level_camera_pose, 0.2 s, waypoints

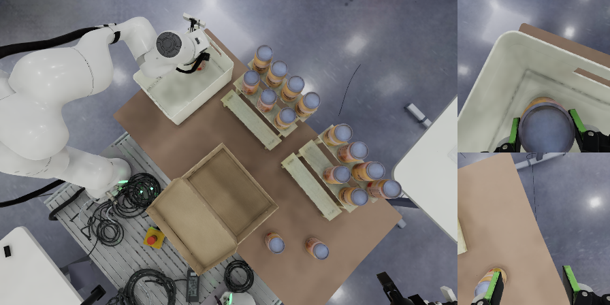R 493 782 -314, 26 96 13, 45 0 -89, 76. L -125 944 531, 11 90 42, 97 0 -25, 64. Camera 1033, 1 99 13, 100 -1 0
R623695172526596513545500411076 L469736383511590542597500475064

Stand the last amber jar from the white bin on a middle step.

L473723378512591541596500473044
